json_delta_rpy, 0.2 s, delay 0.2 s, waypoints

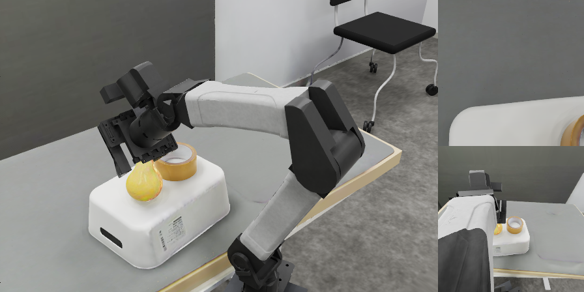R 71 299 165, 26 68 -68, 93 -37 -1, 74. Camera -570 -198 743, 75 37 -55, 44 -90 0

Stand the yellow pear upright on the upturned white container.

{"arm": {"position": {"x": -3.5, "y": -24.8, "z": 23.5}, "rotation": {"roll": 1.6, "pitch": -1.4, "yaw": -0.7}}}
